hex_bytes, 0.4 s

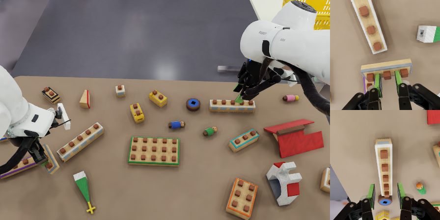R 253 698 625, -27 96 1, -4 -1 -100, 45. L -360 706 386, 0 100 0, 60 0 -80, 28. Camera 778, 0 78 62, 100 0 0

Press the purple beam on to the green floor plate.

8008008008008008007A67006BF7F980680591A692
